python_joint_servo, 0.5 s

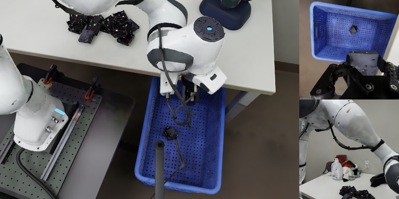R joints -37 14 -32 -128 11 141 -3, 197 -513 113, 0 -2 -100, 97 26 0, 63. Camera -152 -481 831, 37 12 -92, 30 -95 0
arm.servo_j([-0.652, 0.239, -0.554, -2.232, 0.193, 2.464, -0.051])
arm.gripper.move(0.063)

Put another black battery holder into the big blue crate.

arm.servo_j([-0.649, 0.239, -0.551, -2.226, 0.184, 2.444, -0.043])
arm.gripper.move(0.023)
